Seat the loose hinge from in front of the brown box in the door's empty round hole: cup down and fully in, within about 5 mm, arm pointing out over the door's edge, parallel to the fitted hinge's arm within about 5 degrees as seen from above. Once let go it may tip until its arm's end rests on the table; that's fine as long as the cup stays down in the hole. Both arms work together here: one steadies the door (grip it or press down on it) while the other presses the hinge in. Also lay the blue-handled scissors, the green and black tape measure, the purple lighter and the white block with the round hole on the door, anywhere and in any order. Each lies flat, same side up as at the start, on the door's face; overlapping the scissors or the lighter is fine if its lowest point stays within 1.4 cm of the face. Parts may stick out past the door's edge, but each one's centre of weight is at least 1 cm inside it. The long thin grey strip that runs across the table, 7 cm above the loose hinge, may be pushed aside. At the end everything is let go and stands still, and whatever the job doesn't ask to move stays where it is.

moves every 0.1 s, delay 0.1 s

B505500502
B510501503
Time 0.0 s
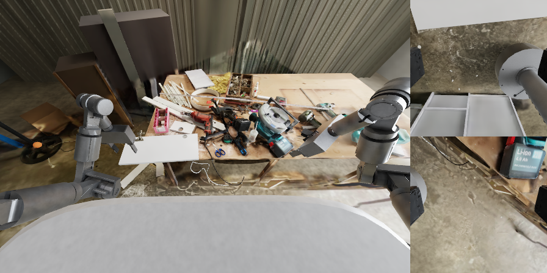C552 R610629340499596527577483562094e652614303 L398657353501600498600499497094e391630300 E500552

B515501505
B518502505
B518502506
B518503506
B518503506
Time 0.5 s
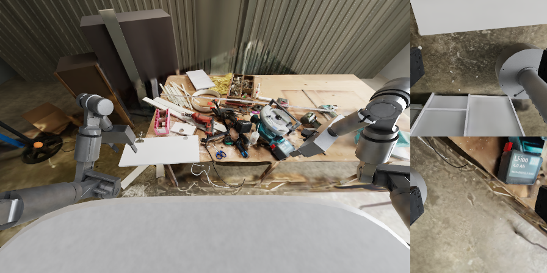C552 R607633336499596527577483562094e649618298 L396661350501600498600499496094e388634296 E500552

B518503506
B519503506
B519502506
B519502506
B519502506
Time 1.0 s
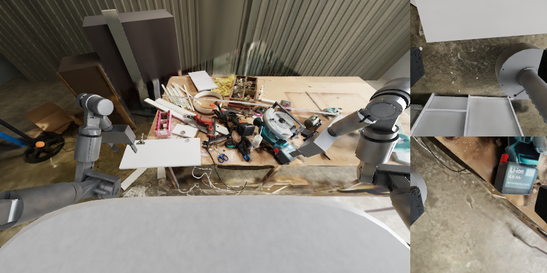C552 R605633338499596527576483562094e647618300 L394661350501600498600499497094e387634296 E500552

B518503506
B518503507
B518503507
B518503506
B519503506
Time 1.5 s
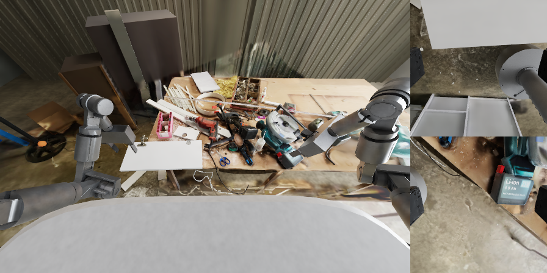C552 R604633338499596527576483562094e647618300 L392661349501600498600499497094e386634295 E500552

B519503506
B519502506
B518502507
B518502507
B518503506
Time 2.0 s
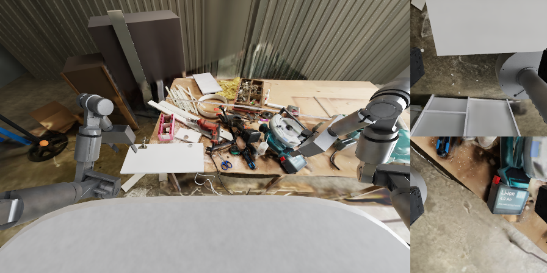C551 R608631342499596527576483563094e651616304 L396659350501600498600499499094e390632297 E500552

B518503506
B519503506
B519503506
B519503506
B519503506
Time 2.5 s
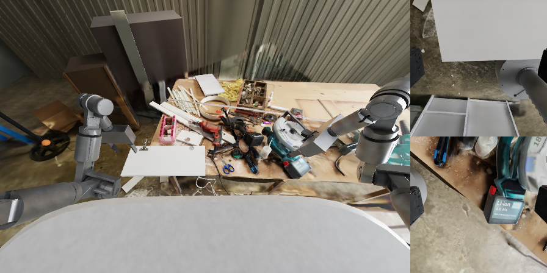C552 R608632340499596527576483562094e650617302 L396661352501600498600499497094e389634298 E500552

B518502506
B518502506
B518502507
B518503507
B519503506
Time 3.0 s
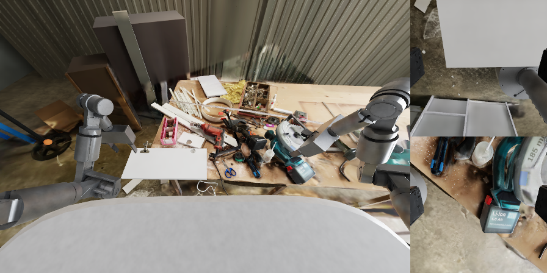C552 R605632341499596527576483562094e648617303 L394660352501600498600499497094e387633299 E500552

B519503506
B519503506
B518502506
B518502506
B518502507
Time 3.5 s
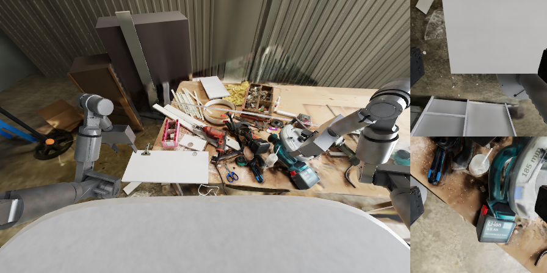C552 R607629340499596527576483562094e649614303 L395658352501600498600499497094e389631298 E500552

B518503507
B519503506
B519503506
B519503506
B519503506
